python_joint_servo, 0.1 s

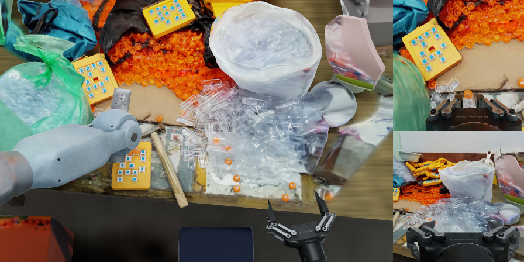R joints -96 77 33 128 9 -15 -4, 420 -205 143, 95 17 -28, 18 -98 2, 104. L joints -37 -66 105 -75 -137 16 -37, 658 205 18, 48 12 -87, -11 -97 -20, 23. Camera 127 6 1205, 39 0 -92, -1 -100 0
right.servo_j([-1.683, 1.352, 0.575, 2.242, 0.165, -0.258, -0.066])
right.gripper.move(0.104)
left.servo_j([-0.640, -1.156, 1.839, -1.308, -2.383, 0.272, -0.649])
left.gripper.move(0.023)

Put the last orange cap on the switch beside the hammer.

left.servo_j([-0.637, -1.156, 1.840, -1.307, -2.382, 0.270, -0.648])
left.gripper.move(0.020)
